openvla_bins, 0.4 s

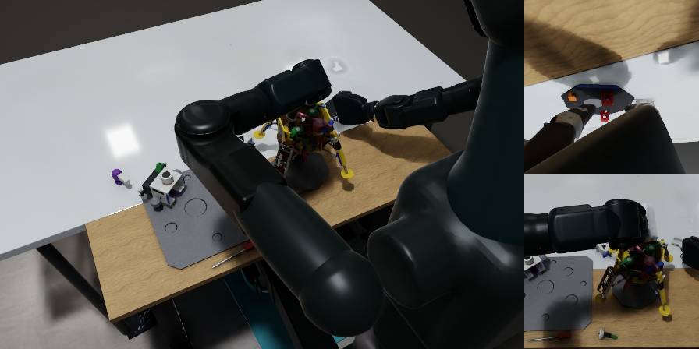R 236 -179 1256, -8 -3 100, -99 6 -8, 33, tips -29 54 215, -22 103 208, -28 67 143, -46 80 131, -69 89 130. L 73 -146 1022, -27 41 87, 53 -69 49, 27, tips 7 69 218, 1 117 214, 16 73 153, 34 84 140, 58 94 142. Camera 901, 0 -63 -78

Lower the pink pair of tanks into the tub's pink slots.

128 128 128 128 128 128 79 128 128 128 128 128 128 128 128 128 128 128 128 128 128 128 128 133 133 128 128 128 0 128 128 128 128 128 128 128 128 128 128 128 128 128 128 128
